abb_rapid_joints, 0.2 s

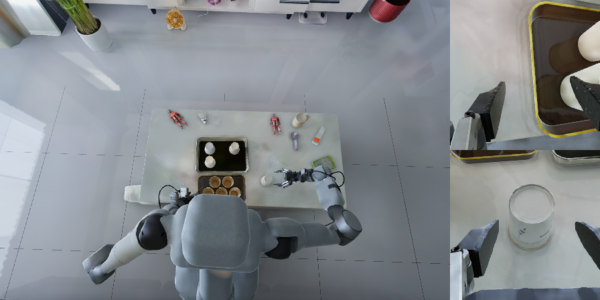R joints -47 26 -17 66 24 29 -65, 318 -330 100, 1 71 -71, 100 0 1, 76. L joints 106 -44 -7 -118 -64 11 -24, 193 174 65, 45 -27 -85, 9 -93 35, 60. Camera 54 -11 1494, 29 1 -96, 8 -100 1
T_ROB_R: MoveAbsJ [-47.5,25.9,-17.0,66.2,23.9,28.9,-65.4], vmax, fine, tool0;
T_ROB_R: g_MoveTo 75.8;
T_ROB_L: MoveAbsJ [105.8,-44.0,-6.6,-117.7,-63.6,10.9,-23.8], vmax, fine, tool0;
T_ROB_L: g_MoveTo 60.3;

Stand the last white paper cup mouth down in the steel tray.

T_ROB_R: MoveAbsJ [-47.7,28.9,-18.0,65.5,21.2,28.4,-62.6], vmax, fine, tool0;
T_ROB_R: g_MoveTo 70.4;
T_ROB_L: g_MoveTo 59.6;
